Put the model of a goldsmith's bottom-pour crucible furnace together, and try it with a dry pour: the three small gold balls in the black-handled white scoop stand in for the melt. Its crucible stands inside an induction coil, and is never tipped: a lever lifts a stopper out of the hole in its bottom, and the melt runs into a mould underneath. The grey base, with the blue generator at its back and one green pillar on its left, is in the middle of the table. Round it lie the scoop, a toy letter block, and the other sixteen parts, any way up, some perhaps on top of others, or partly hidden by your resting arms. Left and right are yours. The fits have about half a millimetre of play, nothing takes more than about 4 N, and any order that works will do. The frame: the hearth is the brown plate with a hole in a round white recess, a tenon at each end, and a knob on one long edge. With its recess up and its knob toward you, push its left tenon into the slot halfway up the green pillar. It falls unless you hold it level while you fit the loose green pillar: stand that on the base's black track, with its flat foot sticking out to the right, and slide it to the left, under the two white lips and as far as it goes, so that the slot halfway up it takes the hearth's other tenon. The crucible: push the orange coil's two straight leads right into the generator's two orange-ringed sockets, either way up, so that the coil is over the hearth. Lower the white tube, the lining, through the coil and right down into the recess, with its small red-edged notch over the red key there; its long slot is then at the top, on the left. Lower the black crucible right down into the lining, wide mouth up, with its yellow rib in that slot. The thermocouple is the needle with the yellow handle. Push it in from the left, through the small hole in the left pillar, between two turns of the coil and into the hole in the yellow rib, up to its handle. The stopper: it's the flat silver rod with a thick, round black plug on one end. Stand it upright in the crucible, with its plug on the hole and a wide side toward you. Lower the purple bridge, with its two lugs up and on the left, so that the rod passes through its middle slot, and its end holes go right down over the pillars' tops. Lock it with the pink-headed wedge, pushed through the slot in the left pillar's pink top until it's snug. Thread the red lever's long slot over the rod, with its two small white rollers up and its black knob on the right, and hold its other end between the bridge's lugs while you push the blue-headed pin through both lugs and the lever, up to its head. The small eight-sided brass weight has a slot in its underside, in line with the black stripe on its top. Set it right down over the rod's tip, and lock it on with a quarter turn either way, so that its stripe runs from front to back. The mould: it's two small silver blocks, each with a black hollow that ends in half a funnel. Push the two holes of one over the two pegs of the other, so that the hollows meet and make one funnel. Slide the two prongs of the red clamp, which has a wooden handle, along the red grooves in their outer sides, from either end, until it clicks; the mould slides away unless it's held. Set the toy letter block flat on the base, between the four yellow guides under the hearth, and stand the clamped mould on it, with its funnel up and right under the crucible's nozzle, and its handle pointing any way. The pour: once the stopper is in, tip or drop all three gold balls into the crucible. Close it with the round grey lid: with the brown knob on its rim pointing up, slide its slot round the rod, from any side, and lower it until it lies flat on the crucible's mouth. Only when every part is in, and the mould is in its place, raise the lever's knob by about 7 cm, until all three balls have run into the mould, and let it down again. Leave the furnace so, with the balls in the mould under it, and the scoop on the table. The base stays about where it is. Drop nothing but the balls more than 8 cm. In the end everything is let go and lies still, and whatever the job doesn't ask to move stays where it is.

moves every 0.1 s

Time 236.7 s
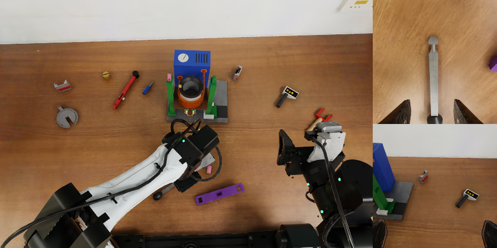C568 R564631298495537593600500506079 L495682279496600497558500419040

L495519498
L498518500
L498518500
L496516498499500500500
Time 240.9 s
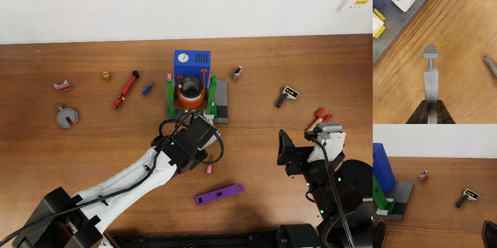C568 R564631298495537593600500506079 L504676305516589543567522429011

L512435545526490486490
L510432542526490486490
L507428541526489486490
L505426538526488485490
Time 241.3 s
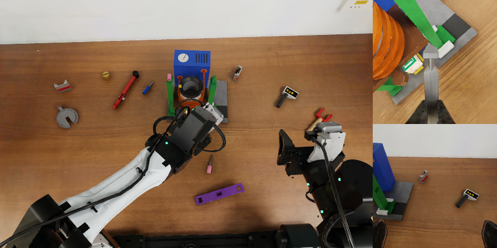C568 R564631298495537593600500506079 L507664316522574563574530440011

L502423536525488485490
L499420533525487484490
L496419529524487484490
L495418526524487483490
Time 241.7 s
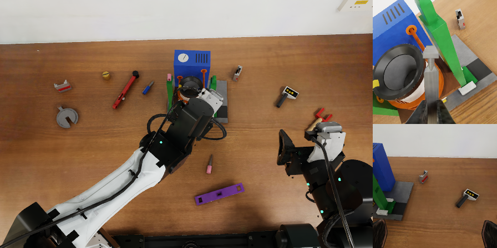C568 R564630298495537593600500506079 L507649325523556580583532454011

L493420522523488483490
L491422518521488484490
L491431513517490486490
L492437510515491487490
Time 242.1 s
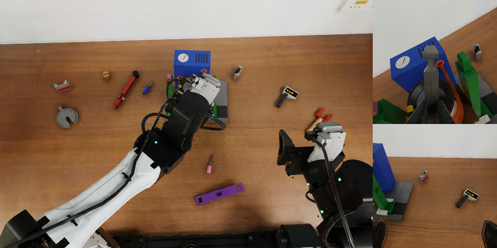C568 R564630298495537593600500506079 L505637330521540589589531466011

L495447509513493487490
L497453509512493488490
L498457512514491485490
L499460515515490483490
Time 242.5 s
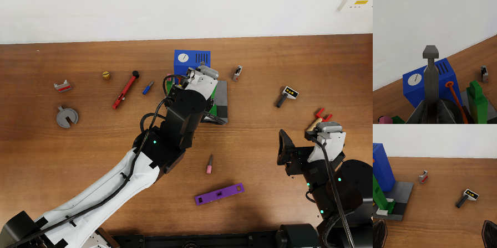C568 R564630298495537593600500506079 L505628334519526595593525474011

L498469516515488482490
L498484516512487483490
L496492514511487483490
L494497511510487483490
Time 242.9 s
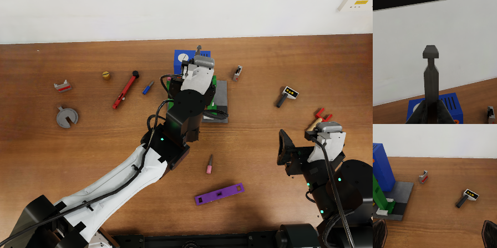C568 R564630298495537593600500506079 L505621340511506599599511489011

L494504507507490487490
L496508503504493490490
L498509501502495493490
L500507501501497494490
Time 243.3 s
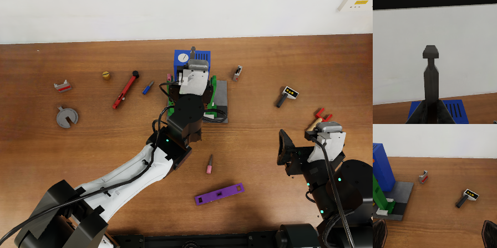C568 R564630298495537593600500506079 L503624341504500600600504496011

L501505500501498495490
L502505499501499495490
L503505499501499496490
L504503499500500496490
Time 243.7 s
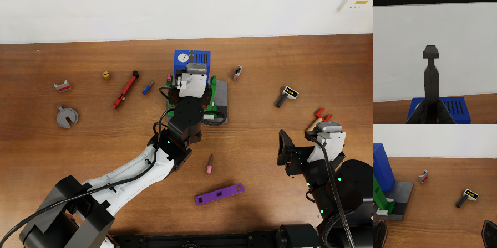C568 R564630298495537593600500506079 L502627341502500600600503498011

L504500500500500497490
L504497499501500496490
L504496499501500496490
L504497499500500496490
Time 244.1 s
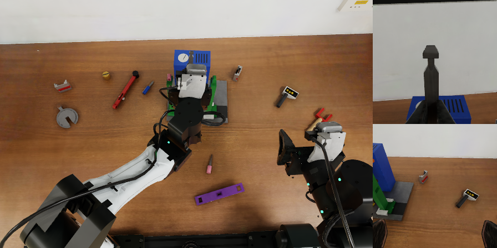C568 R564630298495537593600500506079 L502628341502500600600502498011

L504497500500500497490
L504496500501500497490
L505496500
L504495500
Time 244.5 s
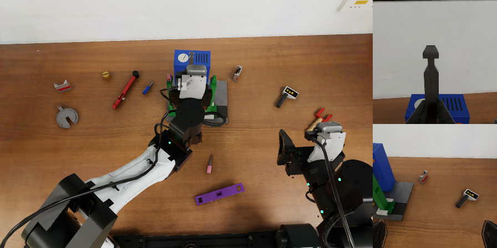C568 R564630298495537593600500506079 L502629341502500600600501498011

L503494500
L501493501
L501493501
L501493501
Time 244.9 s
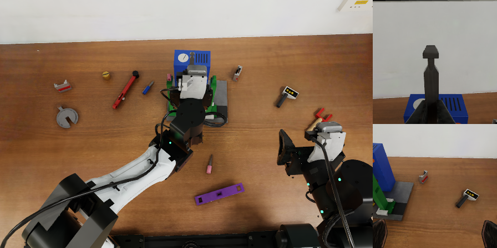C568 R564630298495537593600500506079 L503628341502500600600500498011

L501494501
L500496500
hold
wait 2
L500502500
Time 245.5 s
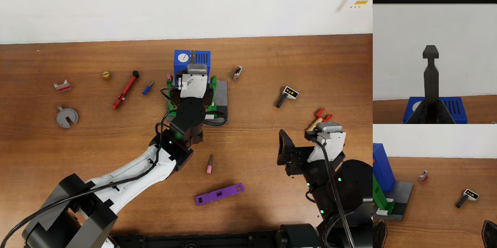C568 R564630298495537593600500506079 L503627341502499600600500498011

L500504500
L500511499499500500490
L500519499497500501490
L500526499496500502490
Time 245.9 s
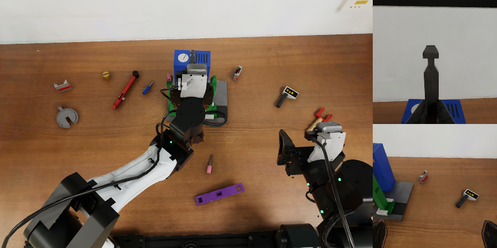C568 R564630298495537593600500506079 L503627341502497600600498498011

L499530498496500502490
L498534497496500502490
L498538496495500503490
L498539497495500503490
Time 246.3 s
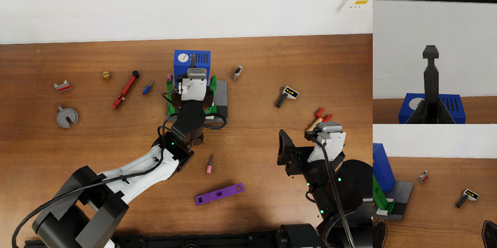C568 R564630298495537593600500506079 L504632342502497600600497498011

L498536497495500503490
L497531496495500503490
L497528496496500503490
L497526496497500503490
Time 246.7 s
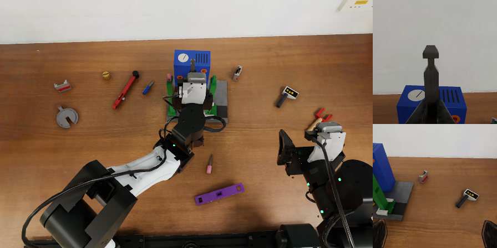C568 R564630298495537593600500506079 L504636342502497600600496498011

L497528496496500503490
L497529496495500504490
L497527495495500504490
L497525495496500503490
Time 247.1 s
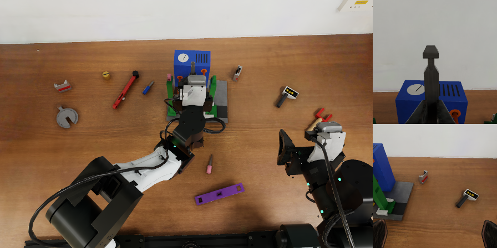C568 R564630298495537593600500506079 L504639342502498600600497498011

L496523495496500503490
L496522496496500503490
L496520496496500503490
L496518496496500503490
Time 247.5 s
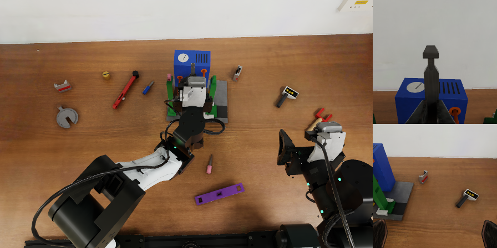C568 R564630298495537593600500506079 L504640342502498600600497498011

L496518496496500503490
L496518496496500503490
L497514497497500503490
L498509498
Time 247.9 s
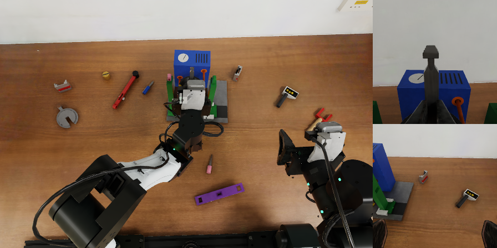C568 R564630298495537593600500506079 L503644341502500600600499498011

L499504499
L499502499
L500502500
hold
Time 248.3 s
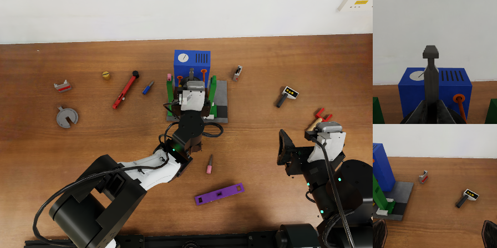C568 R564630298495537593600500506079 L503644341501501600600500499011

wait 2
L500500500500501500522
L500500500500501500522
L500500500500500500516
hold
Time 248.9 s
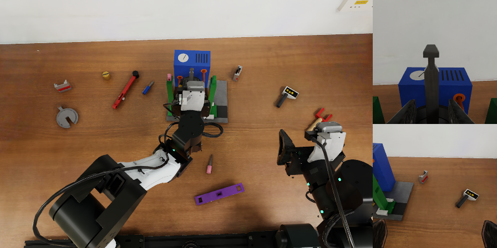C568 R564630298495537593600500506079 L503644340501501600600500499031

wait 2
L500500497
L500500493
L500500486
L500498481
L499493481
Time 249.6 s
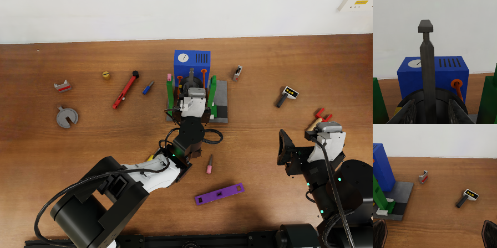C568 R564630298495537593600500506079 L503648337503503600600502497031

L497486483502499498500
L497484488503499497500
L497483489503499497500
L497484489503498497500
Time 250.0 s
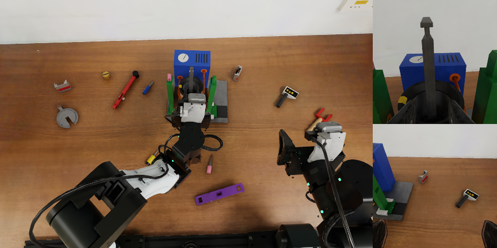C568 R564630298495537593600500506079 L503648333503503600600502497031

L497485488503499497500
L497484488503499497500
L496485489502498497500
L497484492502498497500
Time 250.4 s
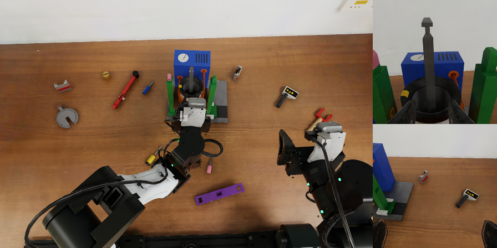C568 R564630298495537593600500506079 L503648330503503600600502497031

L497485495502498497500
L497488497502499498500
L497488497502499498500
L498489497
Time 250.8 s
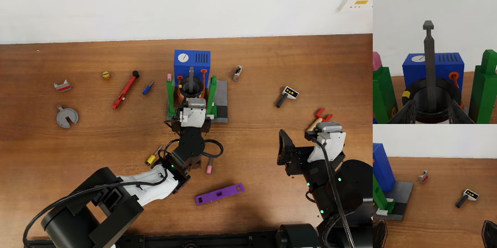C568 R564630298495537593600500506079 L503647330503503600600501497031

L498488497502499498500
L498490497
L499493498
L499498499
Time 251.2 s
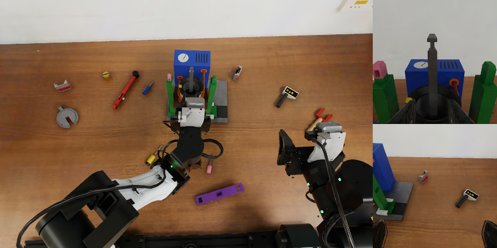C568 R564630298495537593600500506079 L503644329502501600600499498031

hold
hold
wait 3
R507500501501503500500 L506501500498502502524
R514500503501506500500 L511502500497504504524
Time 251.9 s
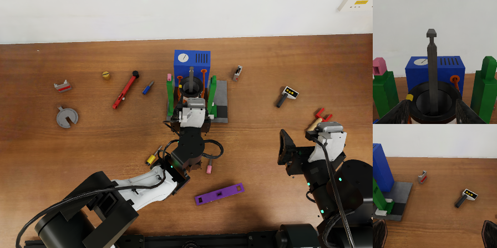C568 R566630298497537593600500503079 L503646329502503600600502498050

R528501504501512500500 L521501499495508506511
R536502505501516500500 L530497499494512507500
R531504505500514501500 L531490501497512504500
R533506503499514501500 L534484500497513503500
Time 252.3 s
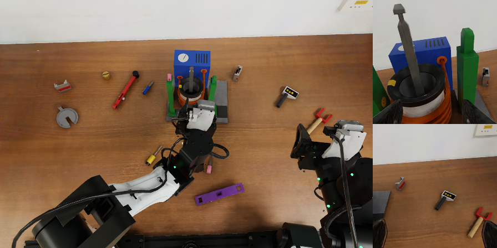C568 R577629299512535593599500487079 L508650327509515599599512490055

R538507501499516501500 L535487498495514506500
R534507500500514501500 L532487498496513505500
R525507499500510501500 L534485495496515504500
R521509498499508501500 L536488491493517507500
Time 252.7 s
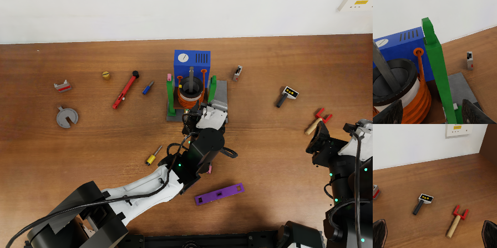C568 R588628299528534590596499471079 L515653325518528594595521476055

R513511499498505501500 L538488486492519508500
R505511500498502501500 L539485484492519507500
R500510501 L536484481491519506500
R500510501 L533485478490519506500
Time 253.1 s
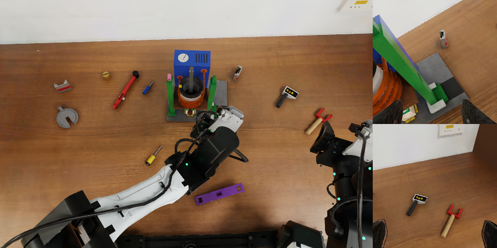C568 R590628299531534589595500468079 L523655317528546584585529456055

R500510501 L529484475490519506500
R500510501 L527483473490519505500
R500511501 L524481470489519505500
R500509500 L521481468488519505500
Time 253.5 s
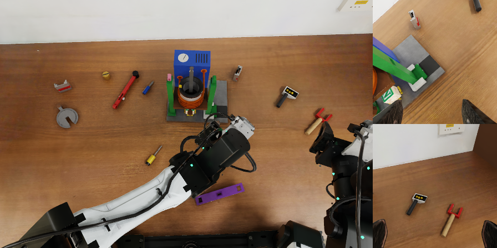C568 R590629299530534589595500468079 L526656308532562571574531440055

R500506500 L517479465488518504500
R500503500 L515479463488518504500
L511479461487517504500
L509479460486517504500
